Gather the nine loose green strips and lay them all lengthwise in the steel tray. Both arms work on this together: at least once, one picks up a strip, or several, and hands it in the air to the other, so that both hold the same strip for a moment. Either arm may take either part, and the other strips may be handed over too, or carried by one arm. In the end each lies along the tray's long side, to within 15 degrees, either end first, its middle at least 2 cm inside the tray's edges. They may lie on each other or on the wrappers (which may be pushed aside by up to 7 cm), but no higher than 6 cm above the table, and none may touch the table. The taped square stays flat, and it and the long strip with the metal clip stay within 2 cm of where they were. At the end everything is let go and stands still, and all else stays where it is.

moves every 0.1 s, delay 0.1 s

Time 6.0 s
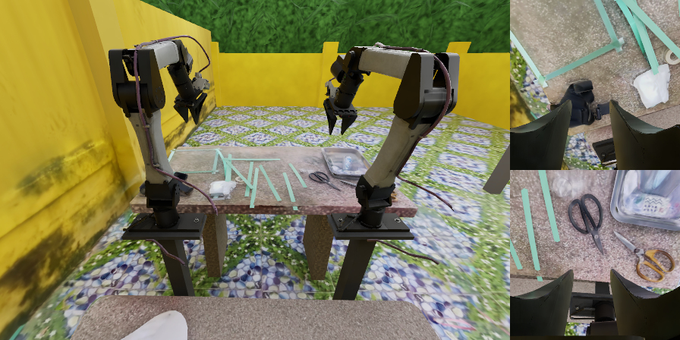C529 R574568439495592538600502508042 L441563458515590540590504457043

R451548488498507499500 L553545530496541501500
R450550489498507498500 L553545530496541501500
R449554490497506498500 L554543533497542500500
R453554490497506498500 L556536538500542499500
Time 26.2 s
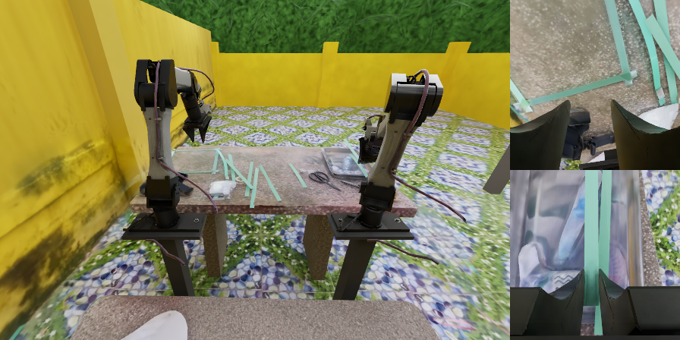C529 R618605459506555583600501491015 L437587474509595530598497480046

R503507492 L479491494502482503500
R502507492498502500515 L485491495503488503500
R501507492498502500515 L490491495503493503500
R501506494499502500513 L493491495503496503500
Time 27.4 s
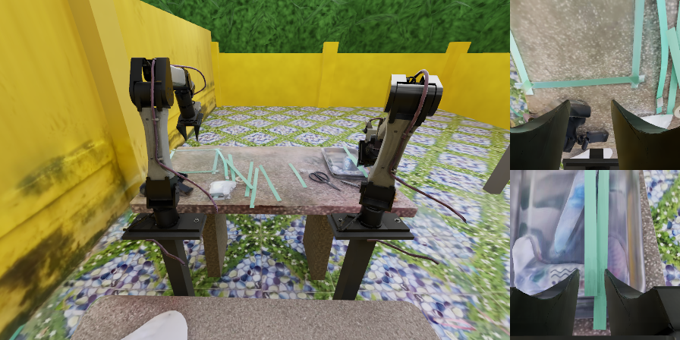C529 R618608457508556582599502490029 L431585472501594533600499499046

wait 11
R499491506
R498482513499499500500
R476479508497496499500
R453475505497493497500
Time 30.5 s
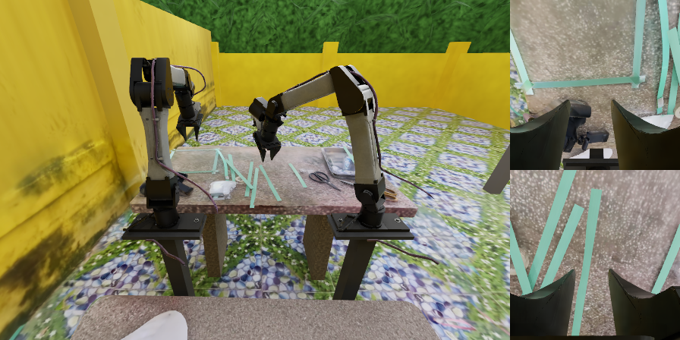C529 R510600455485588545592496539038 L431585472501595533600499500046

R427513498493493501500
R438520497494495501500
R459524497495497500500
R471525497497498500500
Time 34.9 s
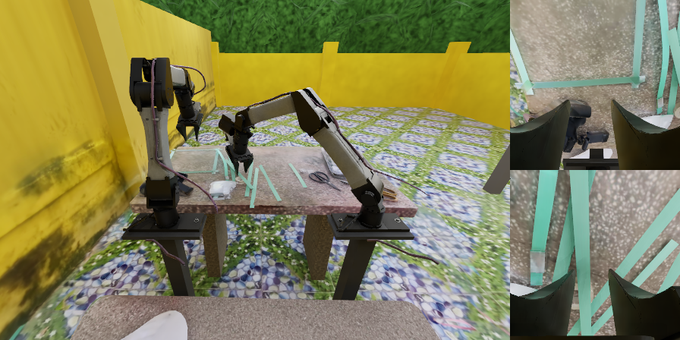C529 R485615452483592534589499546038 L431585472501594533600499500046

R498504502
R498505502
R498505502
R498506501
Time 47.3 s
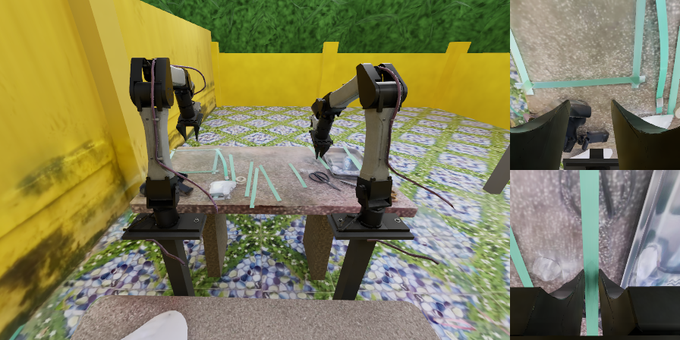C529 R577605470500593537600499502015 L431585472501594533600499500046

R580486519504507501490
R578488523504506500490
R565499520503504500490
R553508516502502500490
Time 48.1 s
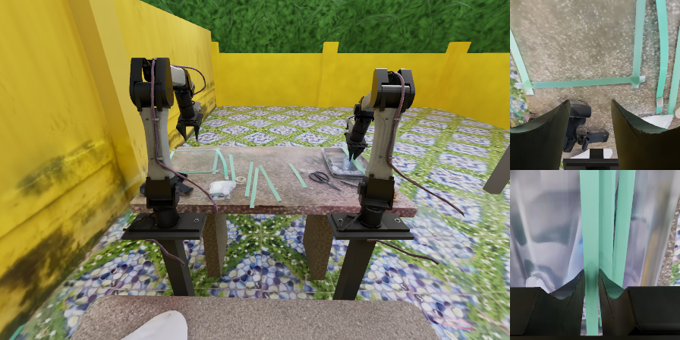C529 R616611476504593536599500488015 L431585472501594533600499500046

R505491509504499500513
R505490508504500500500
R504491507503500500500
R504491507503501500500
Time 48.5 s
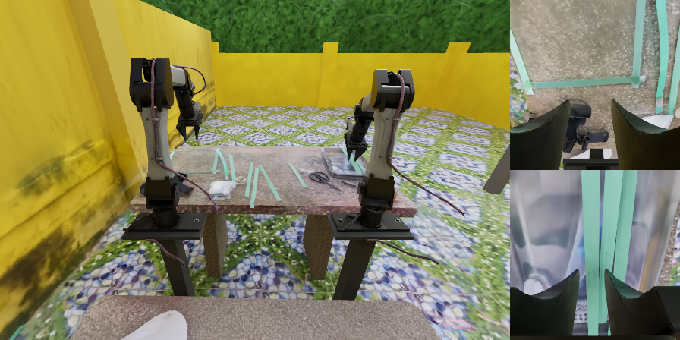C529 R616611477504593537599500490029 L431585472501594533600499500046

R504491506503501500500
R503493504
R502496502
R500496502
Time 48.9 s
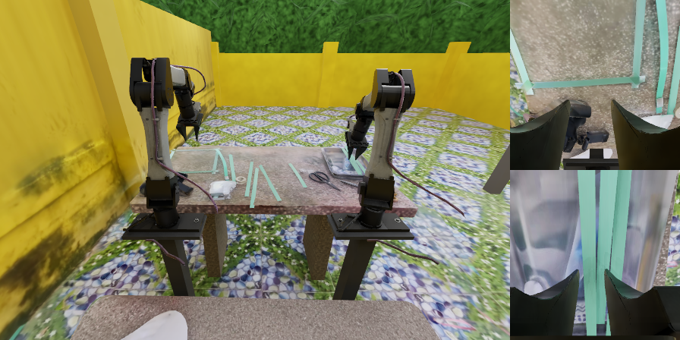C529 R617610478504592539599500489029 L431585472501594533600499500046

R500498501
hold
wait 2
R500489506 L508504504500499500491
R500480512 L516507508500498500491
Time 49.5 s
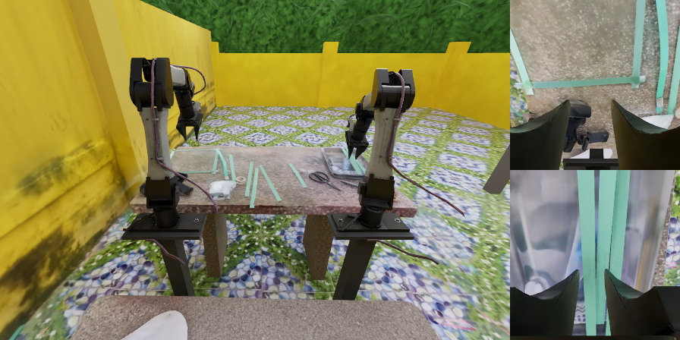C529 R617609479504592539599501489029 L431585472501594533600499500045

R480480502500498500500 L531515517500496500495
R458488486498495500500 L545520525500495500500
R434497468496493500513 L558525532501492500500
R420495461497492499513 L562527535501489500500
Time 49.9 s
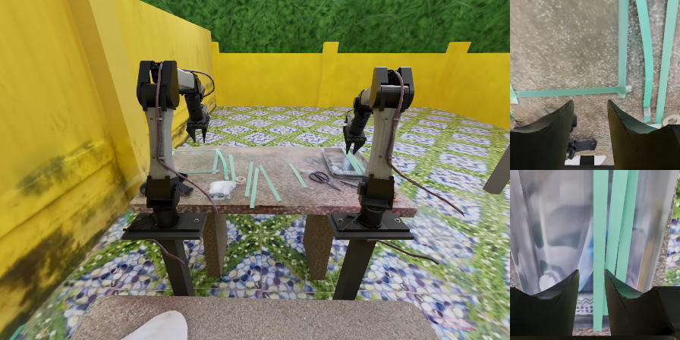C529 R611604479502592538600501493031 L441590477501595532600499501038

R420494463498493499507 L562528535501487501500
R424497466498495498500 L558528534501487501500
R427501467497496498500 L547527527501488501500
R428503465496497498500 L537526521501490501500
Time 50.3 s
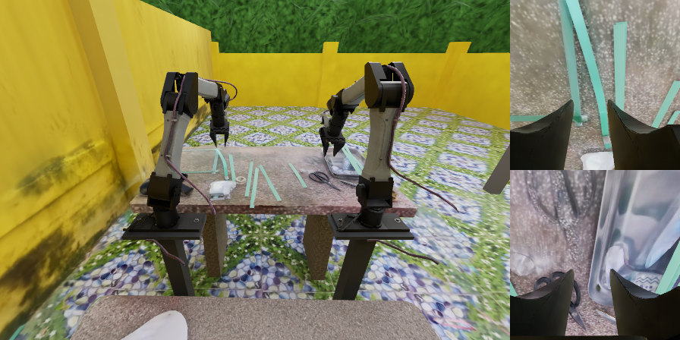C529 R582602469496593536600502507041 L461600489499595532600499508038

R432504465497498498500 L524521514501493501500
R436504467498498498500 L516517510501495501500
R450510472498500497500 L509510506501497501500
R461516476499502497500 L506504505502498501500
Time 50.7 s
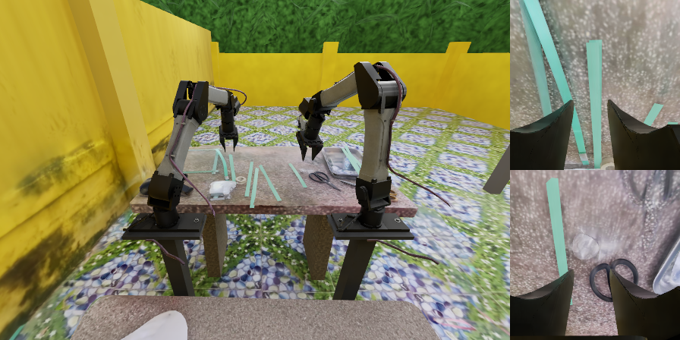C529 R557603461492594533599503517041 L469607493497595531599499514038

R478520483499504497500 L505501504
R488524486498504496500 L505500503
R499522489497504495500 L505501503
R503518490497503495500 L505501503
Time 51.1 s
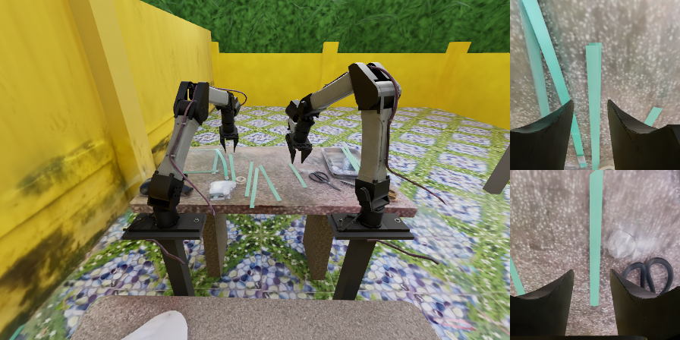C529 R547605457491594533599504517041 L469608493496595531599499515038

R505514491498503496500 L504501502
R505513492498502496500 L502502501
R505513492498501496500
R505512492498501496500
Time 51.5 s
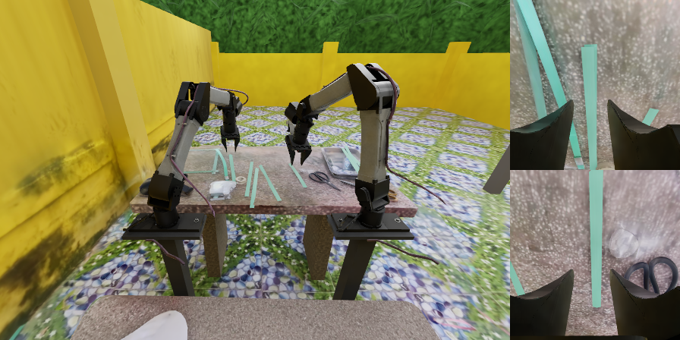C529 R546607457492594533599503515041 L470608494495595532599500515038

R504510493499501496500
R502506496
R501503499
hold
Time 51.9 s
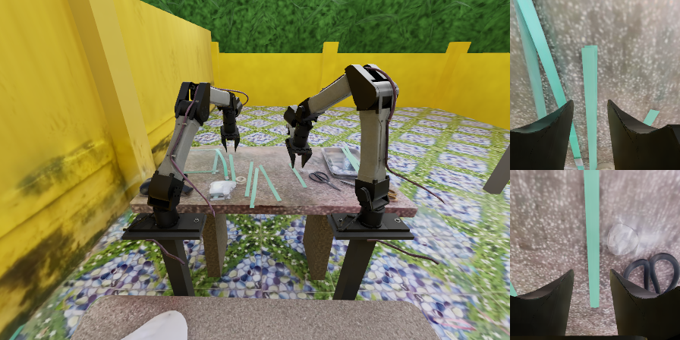C529 R547609455495595532599500514041 L470608494495595532599500515038

hold
hold
hold
R501505498499499500500 L499503499
R501509496499498500500 L498506498
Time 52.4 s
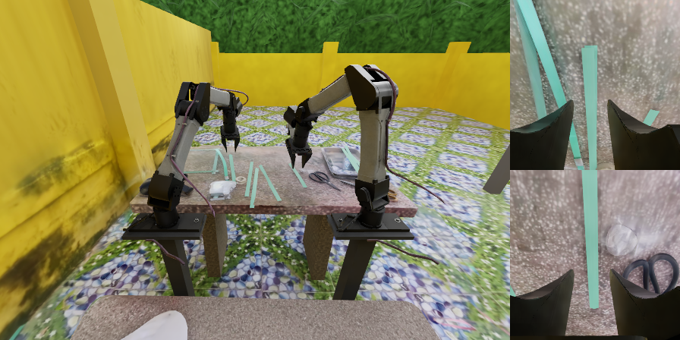C529 R548610455496595532599500514041 L470608494495594533599500515038

R502512496 L497510496499499500500
R501513497 L495515492
R500512498 L495516490497499501500
R500511498 L495516490497499501500
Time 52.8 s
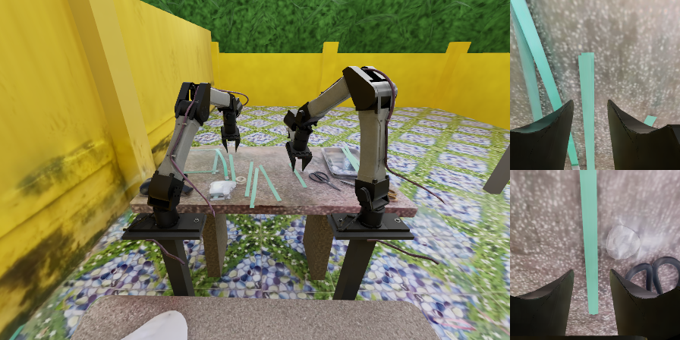C529 R548614455496595532599500514041 L471610496496594535599499515038

R500510499 L494516490497499501500
R500509499 L495514491497499501500
R500508499 L495514491497500501500
R500508499 L495514491497500501500
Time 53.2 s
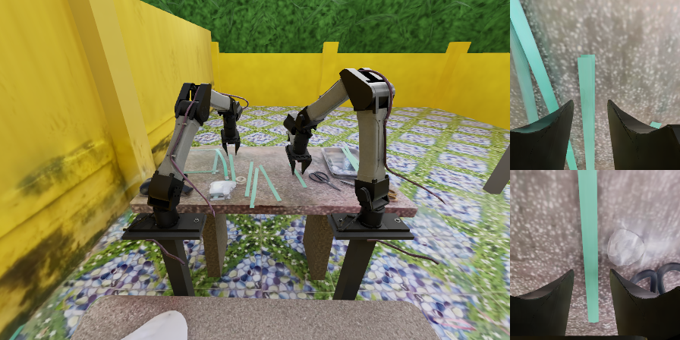C529 R548617454496595532599500514041 L471613495496594535599498516038

R499505500 L494515490496500501500
R499504499 L495515491496500501500
R500504499 L495515491497500501500
R500504498 L495518490496500501500
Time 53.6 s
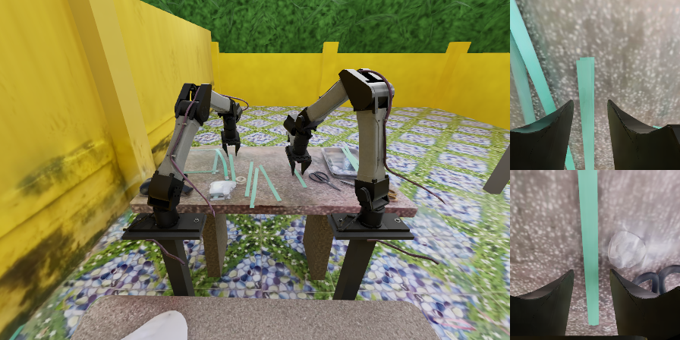C529 R548618455496595532599500514041 L471615496496593536599498516038

R500504498 L494516489495500502500
R500504498 L494512490496500501500
R500504498 L495511491496500501500
R500504498 L495510491496500501500
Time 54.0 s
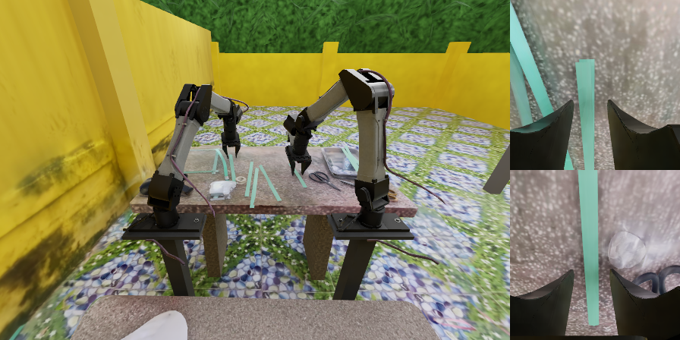C529 R548618455496594533599500514041 L471617495496593535599498516038

R500504498 L495509491496500501500
R500504498 L495509491496500501500
R500504498 L495509491497500501500
R500504498 L496506494
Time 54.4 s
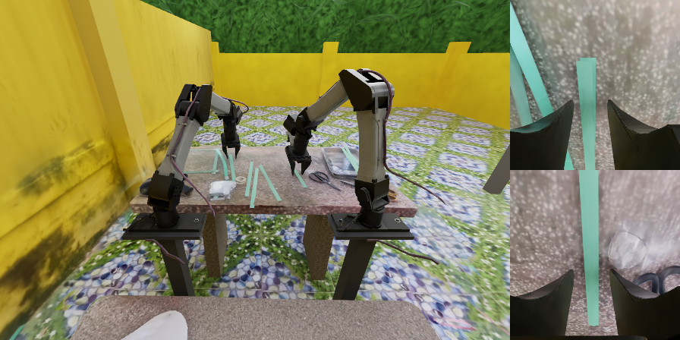C529 R548618455496594533599500514041 L470618494496594534599499516038

R501504498 L497504496
R501504498 L498504496
R501504498 L498504496
R501504498499500500460 L498504496498500501462
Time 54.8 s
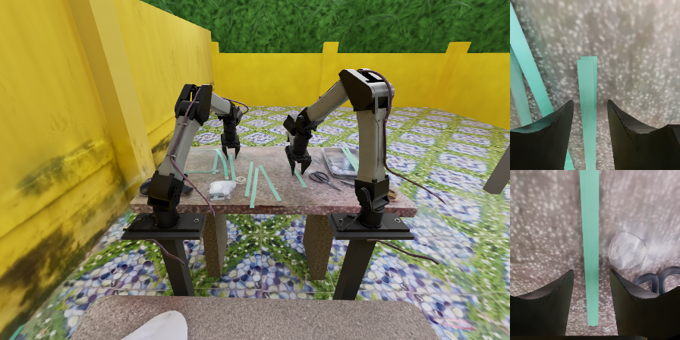C529 R548618455495594533599500515041 L470618494496594534599499516038

R500504498499500500460 L498504495498500501462
R502504496498500499480 L498504496498500501483
R502503496498500499486 L498504496498500501487
R502504496498500499486 L498503496498500501487
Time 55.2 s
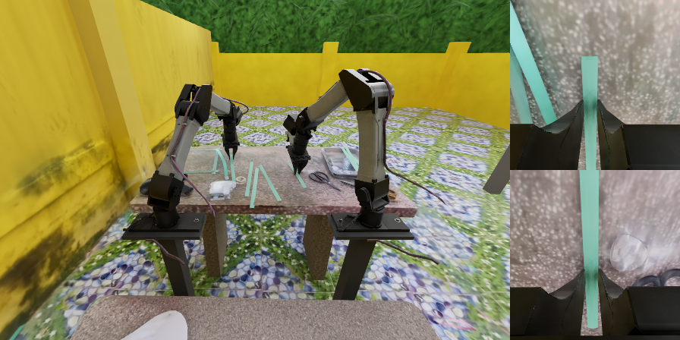C529 R547618455495594533599500515014 L470618494496594534599499516014

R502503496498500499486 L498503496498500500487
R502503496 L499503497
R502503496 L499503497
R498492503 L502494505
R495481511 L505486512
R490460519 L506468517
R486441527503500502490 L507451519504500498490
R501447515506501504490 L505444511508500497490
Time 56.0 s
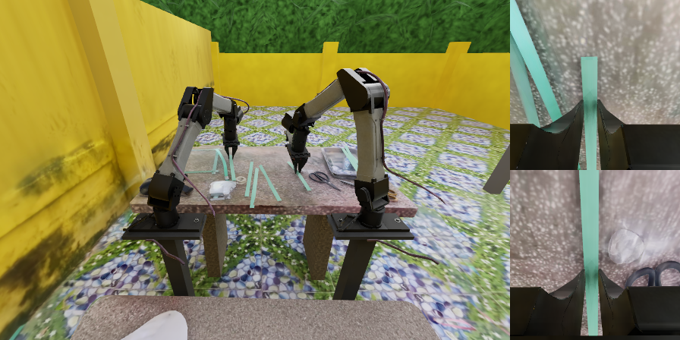C529 R547614455499597526599497515014 L470616492493597525599504516014

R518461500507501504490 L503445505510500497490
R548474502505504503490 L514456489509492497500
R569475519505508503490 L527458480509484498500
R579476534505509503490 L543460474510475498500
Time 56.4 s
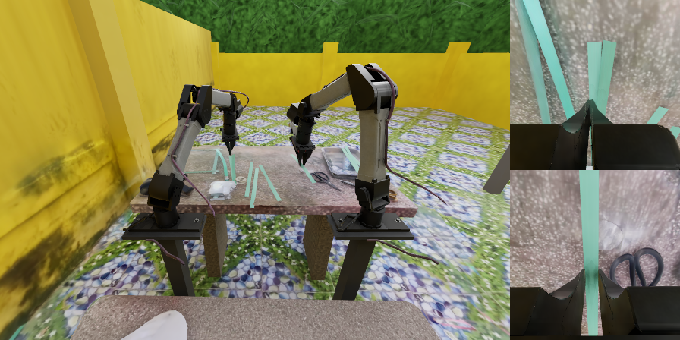C529 R555607457499596527599498511014 L470610489491597524598505519000

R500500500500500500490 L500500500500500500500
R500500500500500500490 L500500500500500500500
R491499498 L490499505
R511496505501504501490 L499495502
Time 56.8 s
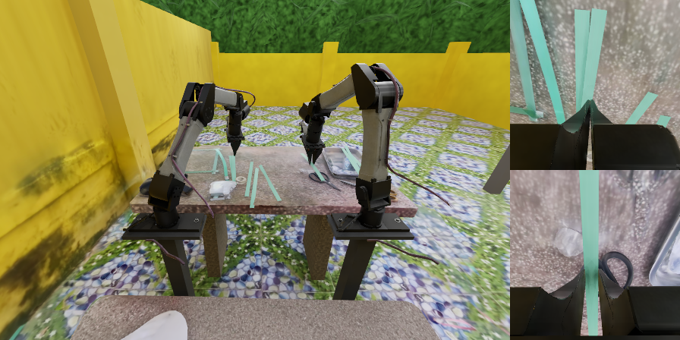C529 R564607459500597526600498508014 L474609484487597522597507525000

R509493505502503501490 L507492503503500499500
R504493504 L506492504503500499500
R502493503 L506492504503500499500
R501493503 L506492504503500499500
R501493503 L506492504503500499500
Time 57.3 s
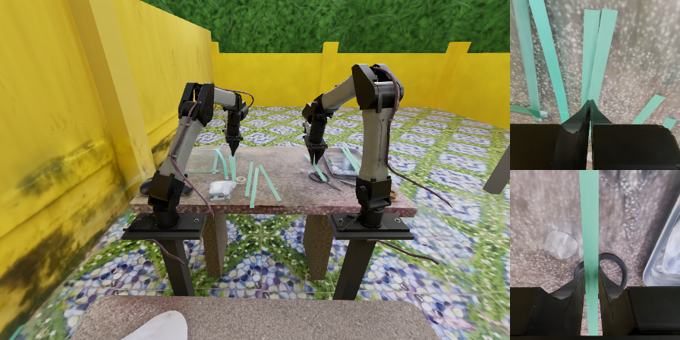C529 R566608460501597526600498505014 L473609484487597521596508525000

R501493503 L504492505503500499500
R501493503 L502492505503500499500
R500494503 L501493506503500499500
R499494502 L501494504
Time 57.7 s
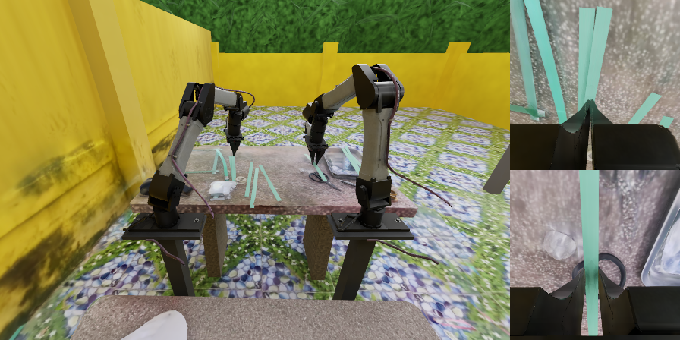C529 R567608460501597526600498505014 L474609484487597521597507525000

R499494502 L501494504
R498494502 L500495503
R499495502 L500496502
R499496502 L500498501
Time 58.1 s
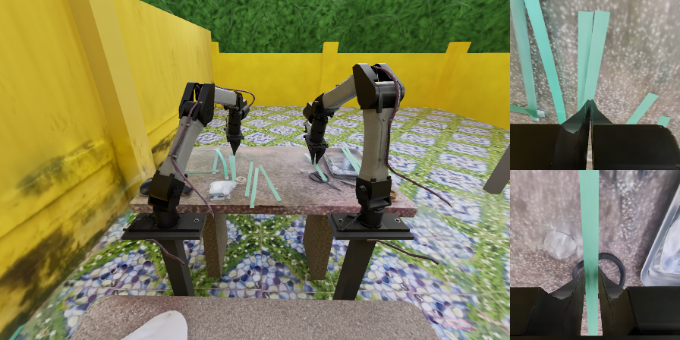C529 R567607460501596526600498505014 L475608484487597522597507525000

R499498501 L500498501
R499498501 L500498501
R499498501 L500498501
R499499502 L500498500
R499499501 L500498500
L499498500
L499498500
R508495504502501500490 L499499499499501499540
R517490507503502501490 L498499499499502499540
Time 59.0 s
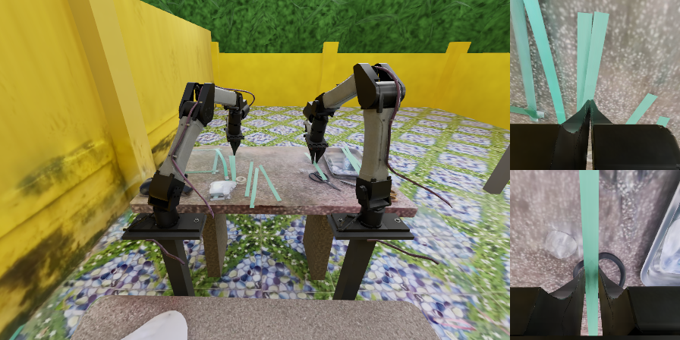C529 R567607460500596527600498505014 L475608485488597523597506525007

R537486514504504502490 L497500498498504497529
R551483520505505502490 L498502497496506496500
R563488527503505501490 L497503495495507495500
R568494531501504500490 L496504495493508494500
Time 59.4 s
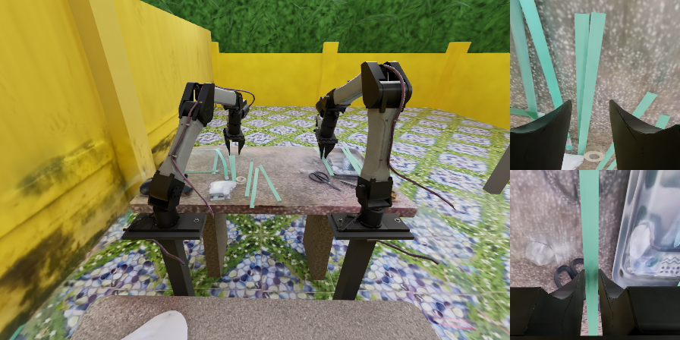C529 R580602465501595532600500497014 L475608485489597523597505522043

R568502533499503500490 L496505494493508494500
R566516530495502500490 L497506494493507494500
R553529522493501501490 L499506494494506495500
R543534519494500501490 L500506494495505496500
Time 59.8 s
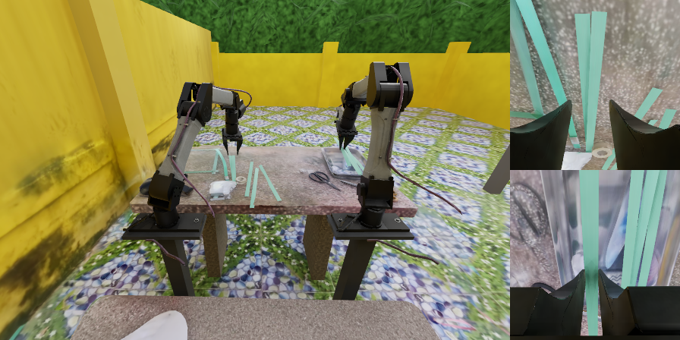C529 R604597477505593536599500487014 L473608485494598520599502516043

R525535511495498501490 L501506494495504497500
R514534507496497501490 L500506494496503497500
R505526503496497501515 L500506495496502498500
R501521500496498502515 L499506495496501498500
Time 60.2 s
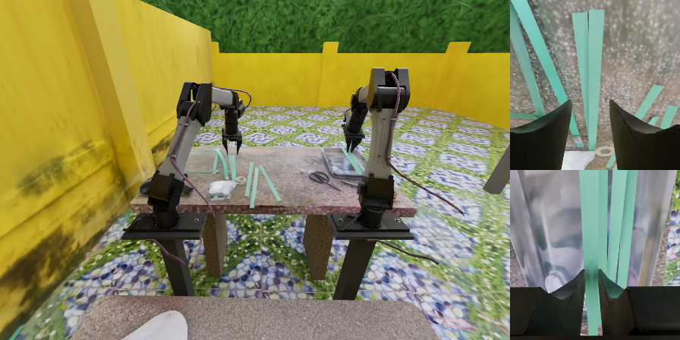C529 R614603482505594535599500487015 L473608485496598519599501513043

R500519499496499502513 L499506496497501499500
R501518499496500502500 L500506496
R501518499496500501500 L500505496
R501518499496500501500 L500505497
